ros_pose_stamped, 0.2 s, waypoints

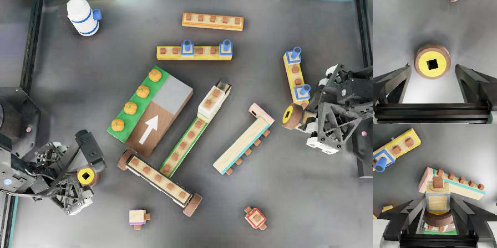R 4 -232 153, 0 20 -98, -94 32 7, 31. L -111 251 33, 10 -14 -98, -82 -57 0, 60. Camera -167 -22 774, 25 5 -97, 3 -100 -4
right_pose: {position: {x: 0.0041, y: -0.2318, z: 0.1533}, orientation: {x: -0.575, y: 0.812, z: 0.083, w: 0.060}}
right_gripper: {position: 0.0307}
left_pose: {position: {x: -0.1108, y: 0.2514, z: 0.0331}, orientation: {x: 0.882, y: -0.464, z: 0.077, w: 0.039}}
left_gripper: {position: 0.0600}

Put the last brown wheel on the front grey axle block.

right_pose: {position: {x: 0.0038, y: -0.2316, z: 0.1533}, orientation: {x: -0.575, y: 0.812, z: 0.083, w: 0.060}}
right_gripper: {position: 0.0000}
left_pose: {position: {x: -0.1068, y: 0.2476, z: 0.0175}, orientation: {x: 0.883, y: -0.461, z: 0.078, w: 0.042}}
left_gripper: {position: 0.0605}
